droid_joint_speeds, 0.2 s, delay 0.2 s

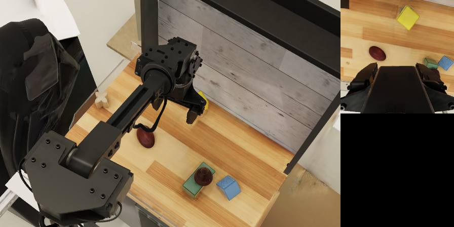R joints 8 10 13 1 72 -3, 304 46 126, -9 -2 -100, 18 -98 0, 56. Camera 14 -150 853, 35 25 -90, 58 -82 0

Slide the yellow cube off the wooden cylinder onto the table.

[0.06, -0.03, 0.05, -0.16, -0.52, 0.82, 0.00]
